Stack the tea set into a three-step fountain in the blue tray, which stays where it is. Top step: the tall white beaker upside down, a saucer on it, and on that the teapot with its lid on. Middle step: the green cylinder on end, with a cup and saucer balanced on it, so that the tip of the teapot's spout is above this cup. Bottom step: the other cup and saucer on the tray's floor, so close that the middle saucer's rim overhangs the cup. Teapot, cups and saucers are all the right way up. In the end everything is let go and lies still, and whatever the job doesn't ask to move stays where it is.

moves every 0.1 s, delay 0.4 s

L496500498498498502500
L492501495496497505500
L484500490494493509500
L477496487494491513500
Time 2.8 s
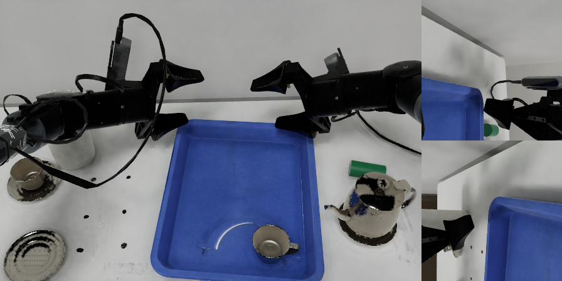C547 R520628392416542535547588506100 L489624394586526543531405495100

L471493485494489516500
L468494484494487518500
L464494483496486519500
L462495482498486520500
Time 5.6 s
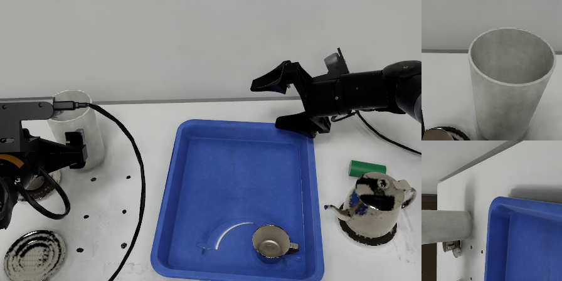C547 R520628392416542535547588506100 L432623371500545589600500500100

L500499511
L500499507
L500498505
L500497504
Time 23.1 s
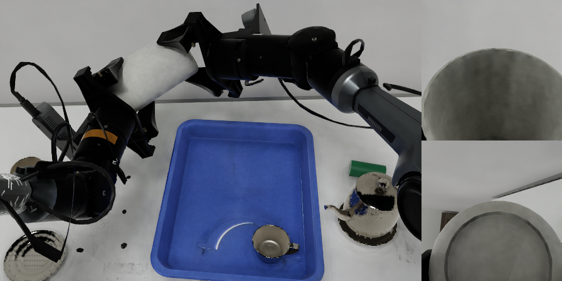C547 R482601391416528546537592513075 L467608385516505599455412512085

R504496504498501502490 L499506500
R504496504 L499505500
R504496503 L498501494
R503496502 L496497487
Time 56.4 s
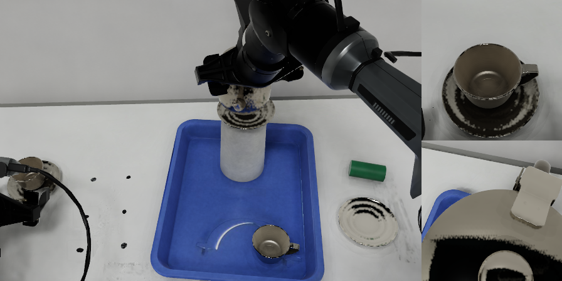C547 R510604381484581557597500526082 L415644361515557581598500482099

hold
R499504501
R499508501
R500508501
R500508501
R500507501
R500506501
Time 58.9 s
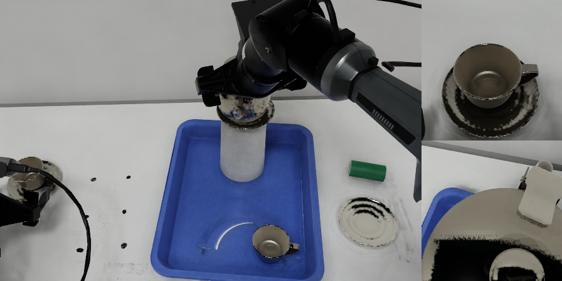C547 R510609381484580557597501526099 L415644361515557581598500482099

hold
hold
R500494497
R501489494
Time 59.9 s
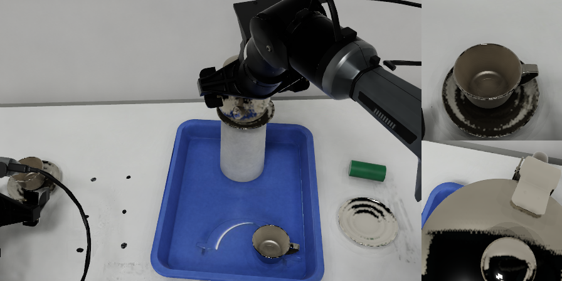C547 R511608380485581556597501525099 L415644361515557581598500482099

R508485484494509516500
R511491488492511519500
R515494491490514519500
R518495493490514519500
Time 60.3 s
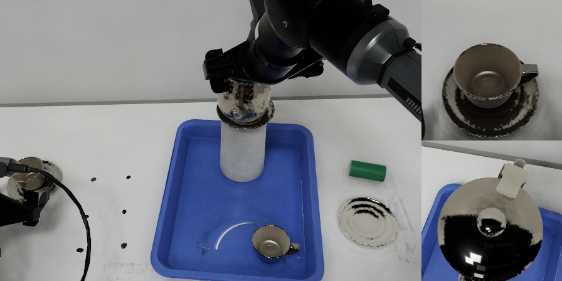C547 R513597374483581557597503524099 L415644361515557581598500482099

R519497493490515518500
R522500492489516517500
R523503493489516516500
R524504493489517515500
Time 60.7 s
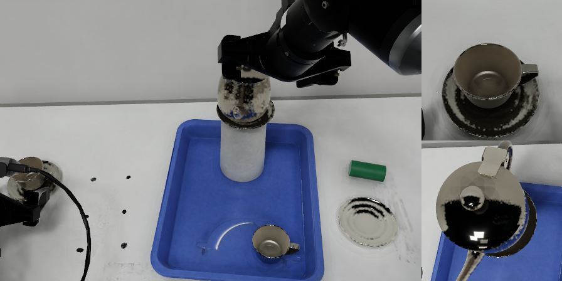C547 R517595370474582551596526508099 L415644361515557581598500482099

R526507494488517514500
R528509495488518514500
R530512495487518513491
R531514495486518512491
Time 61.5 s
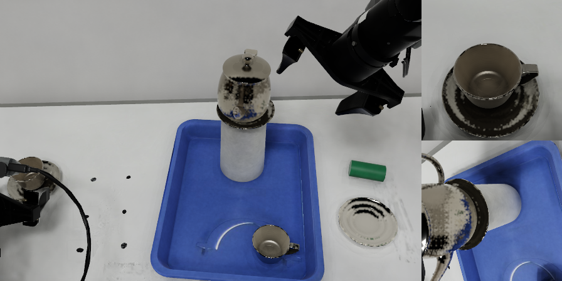C547 R533599368466584542580549466093 L415644361515557581598500482099

R533524496486519510490
R533526496485519509494
R532528496484520509491
R532529496484520509493
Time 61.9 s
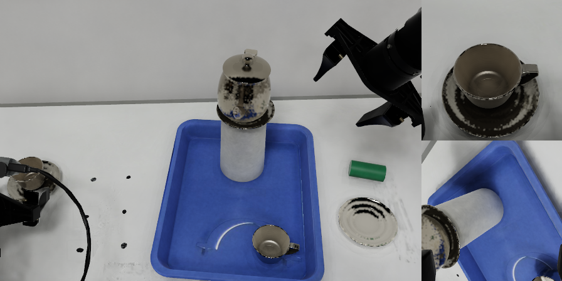C547 R546604368464586537563551441078 L415644361515557581598500482099

R532529496485520510490
R532529496486520510493
R530529496486520510490
R529529497486520510493
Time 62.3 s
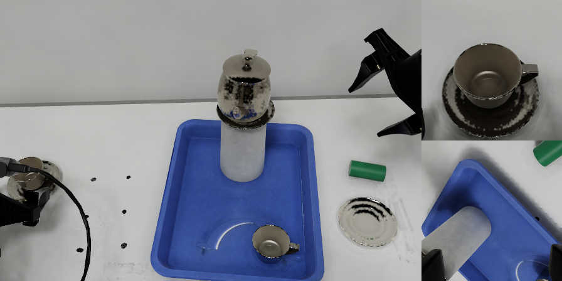C547 R556611368464587533546547425067 L415644361515557581598500482099

R527529497486520511492
R526529497486520512495
R522528497486519513500
R520527498486519514500
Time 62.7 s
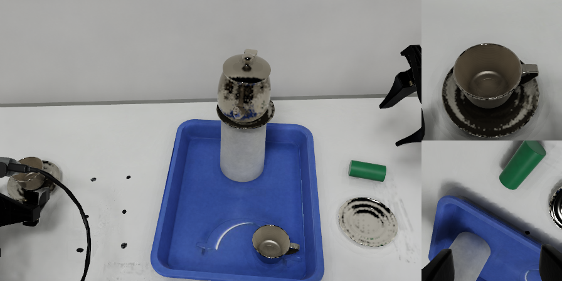C547 R567619368462588529524540411054 L415644361515557581598500482099

R514525499487518515500
R510522501488518515500
R504514500492512511500
R498512501494508508500
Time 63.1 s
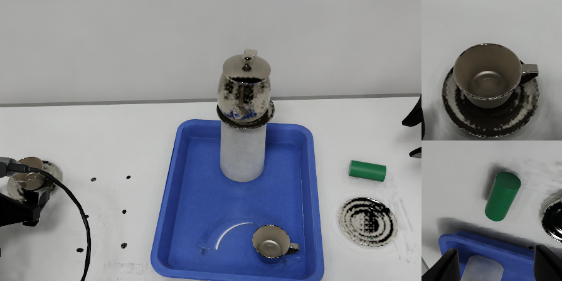C547 R577629368457587525496526404048 L415644361515557581598500482099

R495512502495505507500
R494513502495505506500
R495510500496504505500
R495508500497503503500
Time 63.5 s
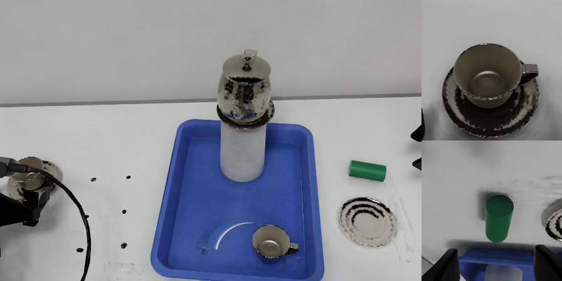C547 R580635369451584524480516403048 L415644361515557581598500482099

R494507501498502502500
R494509501
R493510501
R493510502
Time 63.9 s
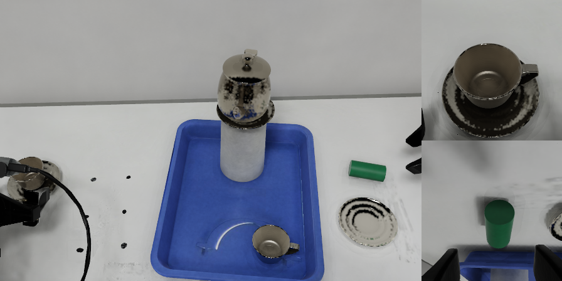C547 R579638369448582523475511404048 L415644361515557581598500482099

R493507501
R494506499
R496504498
R497504498
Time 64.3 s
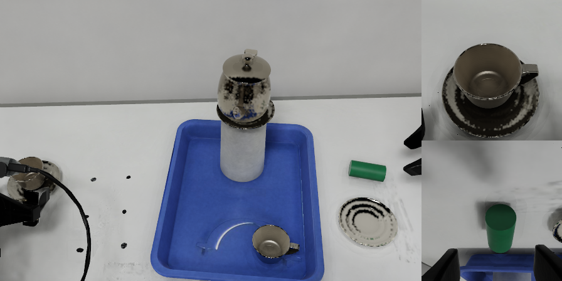C547 R579640370447582524474511404048 L415644361515557581598500482099

R497504498
R496503498
R497503498
R497503498
R499502499
hold
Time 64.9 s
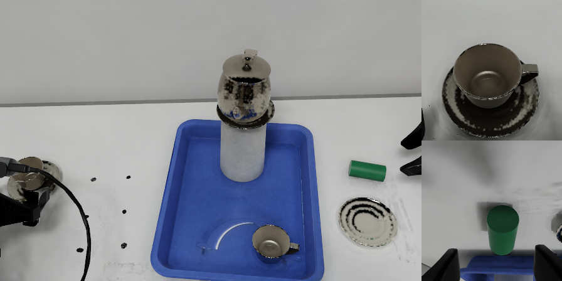C547 R578641371447582524473511404048 L415644361515557581598500482099

hold
hold
hold
R494506501
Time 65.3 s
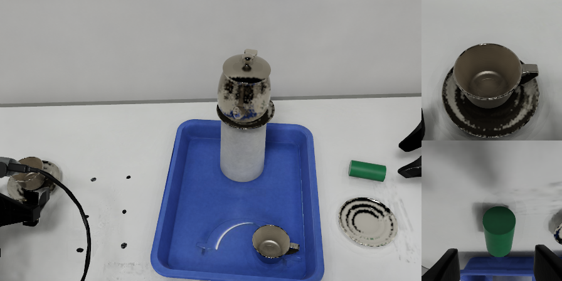C547 R577641370447582523473510404048 L415644361515557581598500482099

R488511502500499500500
R482519504
R479524505500498500500
R481524506
R484522506
R489516505
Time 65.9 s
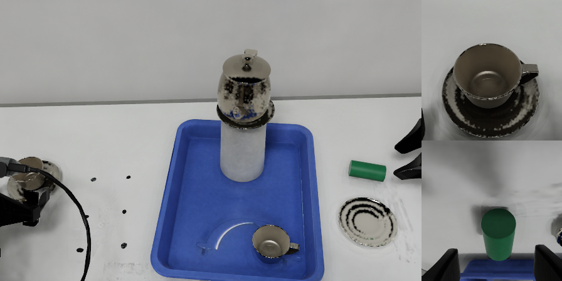C547 R574644371447582523473509404048 L415644361515557581598500482099

R492511504
R496505503
R498502502
R499502501
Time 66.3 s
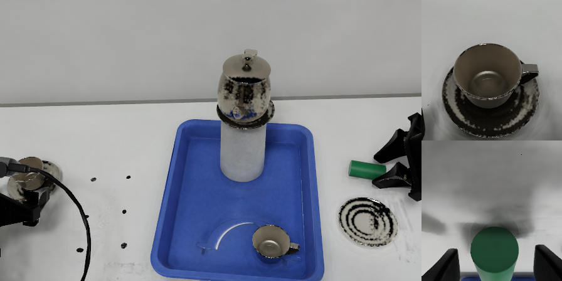C547 R569652372447582522473508404048 L415644361515557581598500482099

R500502501
R500502500501498499467
R500502500501498500467
R500502500501499500481
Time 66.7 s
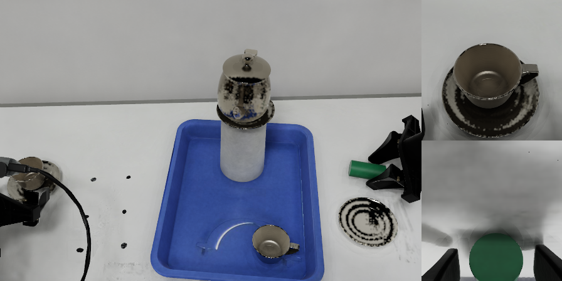C547 R567653373446581522473508404048 L415644361515557581598500482099

R501501501501499500487
R501501501500500500487
R501501500500500500487
R502493500
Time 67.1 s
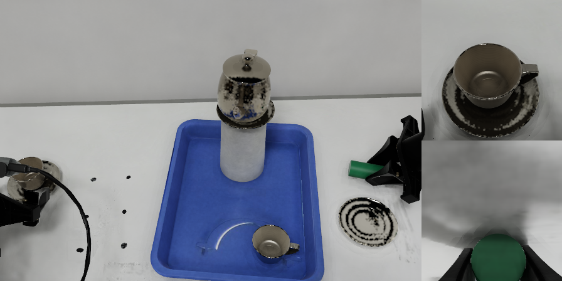C547 R567653373446581522474509404029 L415644361515557581598500482099

R501485500
R501479500
R500473499
R500474500
R500478501
R500484501
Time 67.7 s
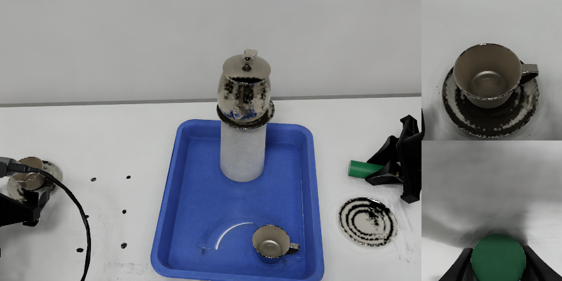C547 R567653372446581522474509404029 L415644361515557581598500482099

R500486500
R500486500
R500488501
R500493501
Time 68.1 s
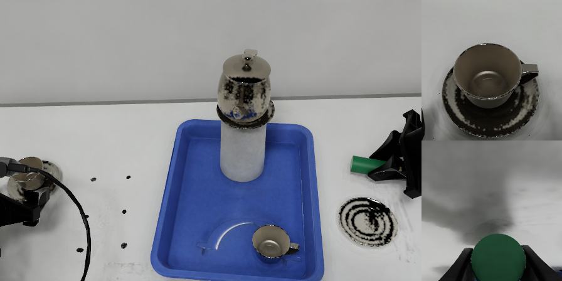C547 R567650372446582522474509404029 L415644361515557581598500482099

R500497500
hold
hold
hold
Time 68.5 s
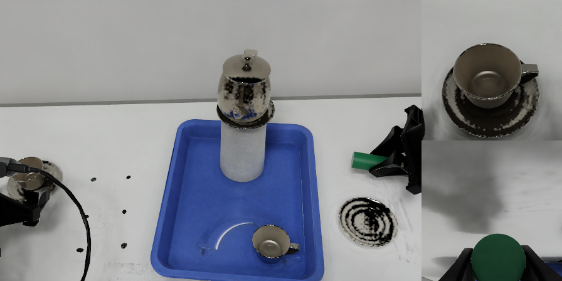C547 R567646373446581522475510404029 L415644361515557581598500482099

hold
R495497499502499498490
R490494498505497497490
R481489495509495494490
R474487494513492492490
R469484494516490491490
R468483495518489490490
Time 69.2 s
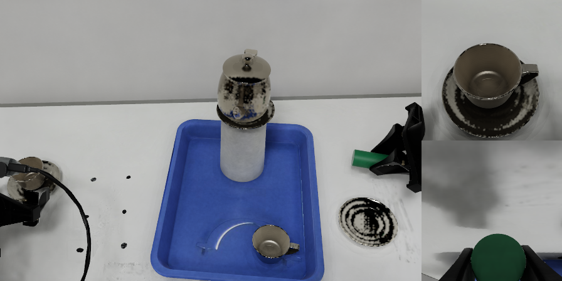C547 R567645372446581523475510404029 L415644361515557581598500482099

R470486496519488488490
R471489496518488487490
R474492497518487487490
R476494497517487487490
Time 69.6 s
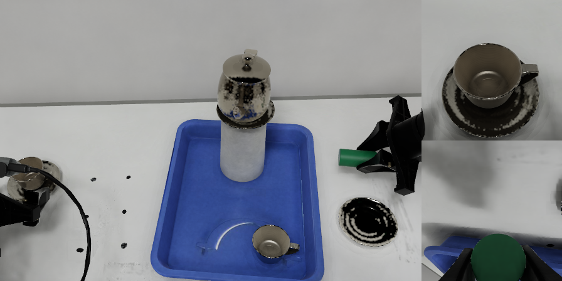C547 R557639369451582529488527404029 L415644361515557581598500482099

R479496497516486486490
R479497497516486485490
R480498497516485485490
R481499497516484484490
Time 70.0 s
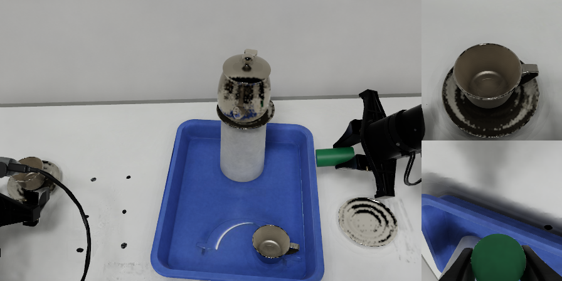C547 R548636368456582537504543410029 L415644361515557581598500482099

R482499497516484485490
R482499498516484485490
R483499498516484484490
R483499498516484484490
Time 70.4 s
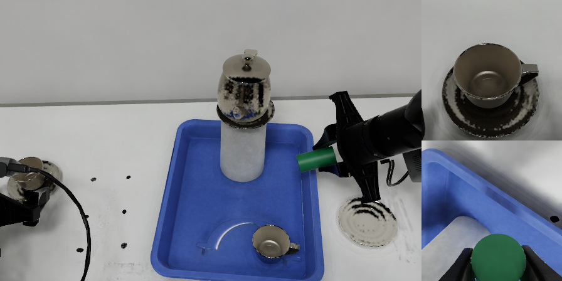C547 R540634366461581543525555420029 L415644361515557581598500482099

R483499498516484484490
R484499498516484485490
R484499498516484485490
R484499499516484485490
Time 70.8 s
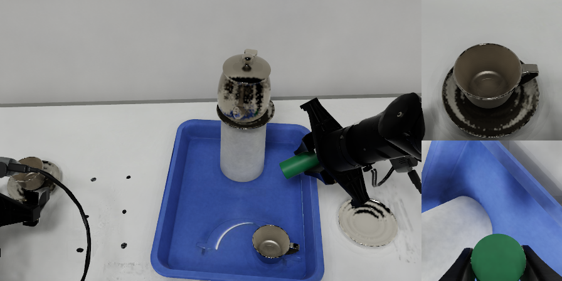C547 R533633364464579549547561436029 L415644361515557581598500482099

R483499499516484485490
R483499499516484485490
R484499499517484485490
R484499499517483485490
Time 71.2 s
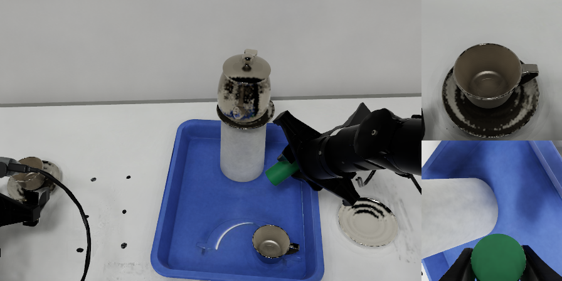C547 R527633363466577555566561456029 L415644361515557581598500482099

R484499499517483485490
R484500499517483485490
R484501499517483485490
R484502499516483485490
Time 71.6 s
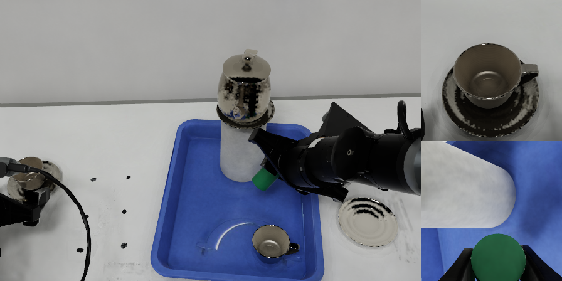C547 R520633361467572561582554481029 L415644361515557581598500482099

R484504499516483485490
R484506499516484485490
R485508499516484484490
R485509499516483484490
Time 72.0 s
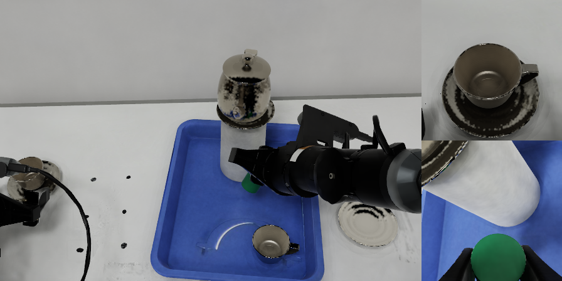C547 R515632360465567565590544502029 L415644361515557581598500482099

R487510499515483484490
R488511500515484484490
R490512500514485485490
R491512500513487486490
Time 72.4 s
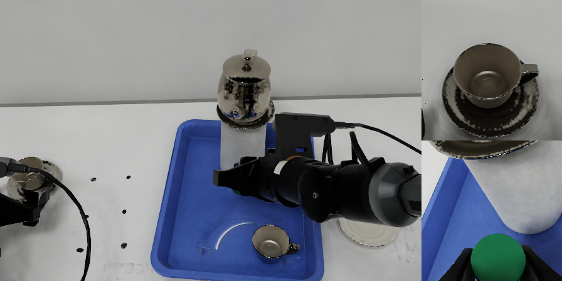C547 R509632359462562569593526527029 L415644361515557581598500482099

R495509500509491490490
R497509501505495494490
R499510501503498497490
R499512501502499498490
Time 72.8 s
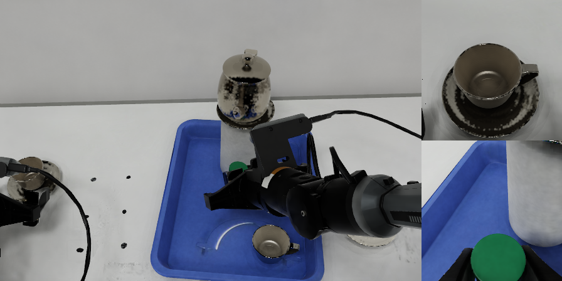C547 R505635359460558571589507545029 L415644361515557581598500482099

R499512502503499499490
R499511502503499499490
R500508501
R500506500
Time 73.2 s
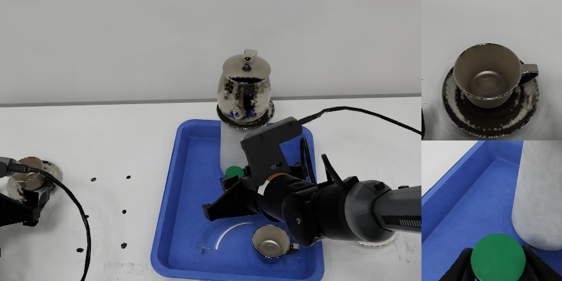C547 R505637359460558571588503548029 L415644361515557581598500482099

R500505500
R500504501
R500504501
R500504500
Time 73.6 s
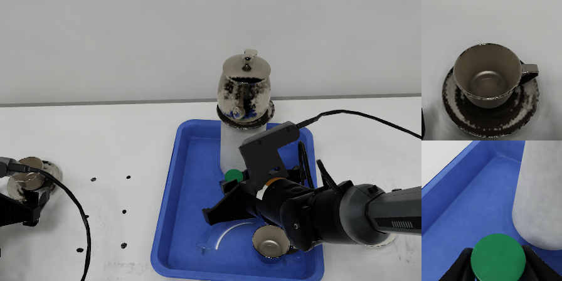C547 R505639359460558571587501549029 L415644361515557581598500482099

R500504500
R500502500
hold
hold
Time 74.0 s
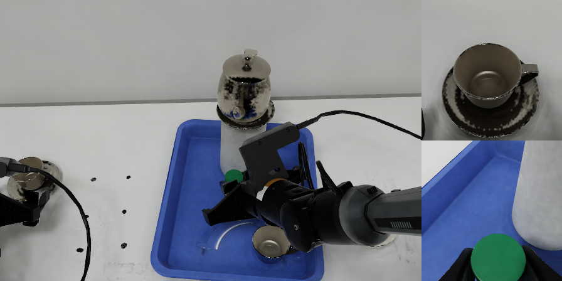C547 R505639359460557571587501549029 L415644361515557581598500482099

hold
R500504500
R500508499
R500507499
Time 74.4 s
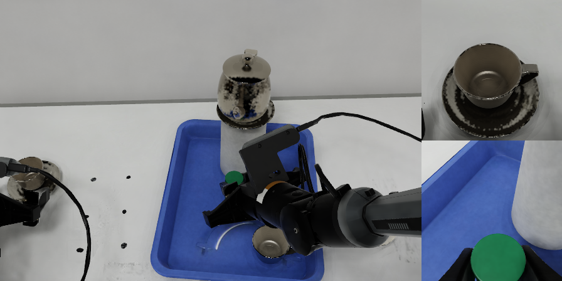C547 R505640359460557572587500549029 L415644361515557581598500482099

R500508499
R500507500
R500506500
R500506500
R500506500
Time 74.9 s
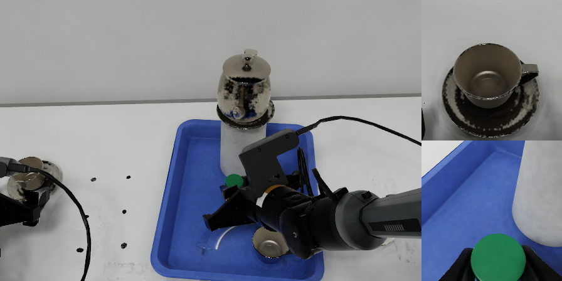C547 R505642359460557572587500549029 L415644361515557581598500482099

R500506500
R500505500
R500503500
R501503500
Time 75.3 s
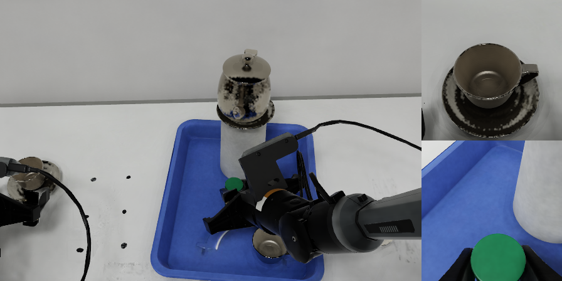C547 R505644359460557572587500549029 L415644361515557581598500482099

R501503499499500500520
R501503499499500500520
R501503499499500500514
hold
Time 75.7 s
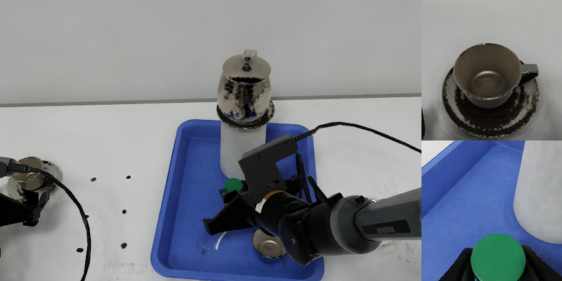C547 R505645359459556572587500549029 L415644361515557581598500482099

hold
hold
hold
hold
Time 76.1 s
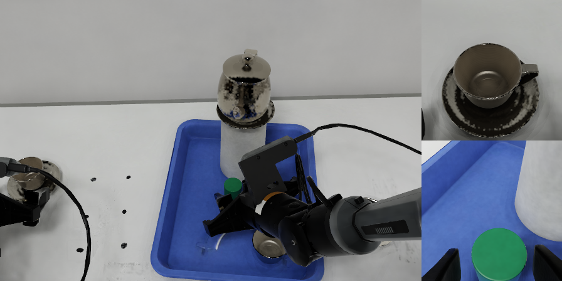C547 R504645359459556572587501549047 L415644361515557581598500482099

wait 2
R500491500
R500482500
R503465498
R506451497
R519458494496502499500
R532471490492503497500
R542483488489504496500
R546492487488505495506
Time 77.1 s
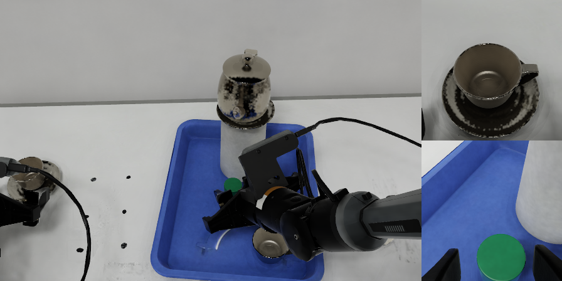C547 R504640358459557571587501550047 L415644361515557581598500482099

R546495487488505495506
R546496487488506494500
R532497491492504496500
R531498491492504496515
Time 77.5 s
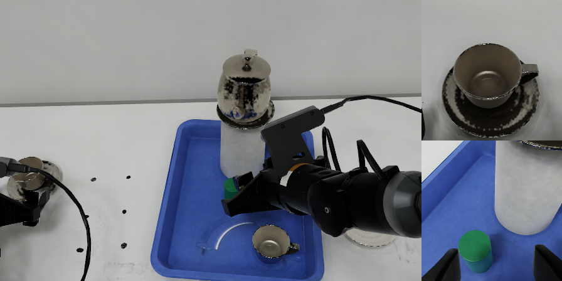C547 R514630355462563567588502547049 L415644361515557581598500482099

R535499490491505496515
R543499488489506495507
R532499491492505496500
R531500491492506496515
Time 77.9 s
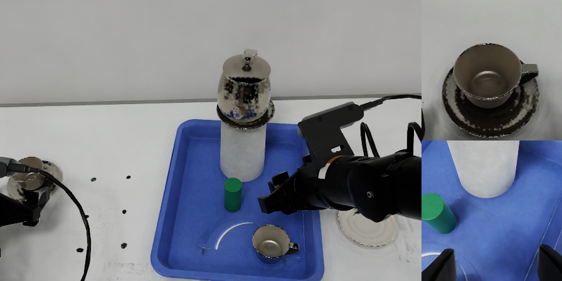C547 R527630351470574561591502541060 L415644361515557581598500482099

R535502490491507496515
R543503488489508495507
R532501490492506496500
R531504490491507496515
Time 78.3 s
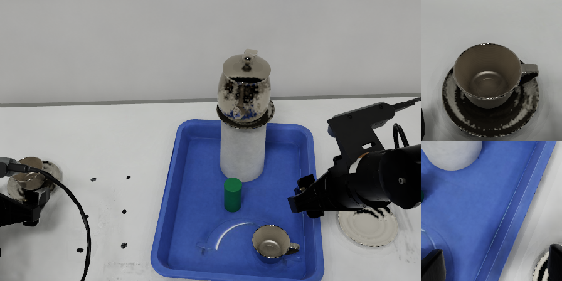C547 R538630349478581555593502536074 L415644361515557581598500482099

R532505491490508496515
R535506491489509497508
R525503495492506498500
R516506500494505499500
